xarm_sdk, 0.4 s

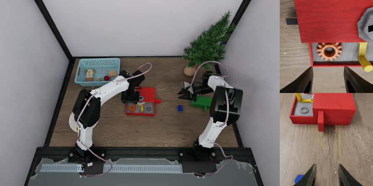R 331 -237 102, 8 79 -61, 100 -7 5, 28. L 286 64 94, -1 0 -100, -6 -100 0, 39. Camera -168 -8 952, 52 2 -85, 0 -100 -2
right.set_servo_cartesian([330.7, -237.1, 101.9, 175.7, -52.5, 89.6])
right.set_gripper_position(253)
left.set_servo_cartesian([286.0, 64.0, 94.3, -180.0, 0.6, -3.5])
left.set_gripper_position(351)

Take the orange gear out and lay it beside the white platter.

right.set_servo_cartesian([324.4, -223.5, 107.6, 181.0, -56.3, 88.9])
right.set_gripper_position(257)
left.set_gripper_position(364)
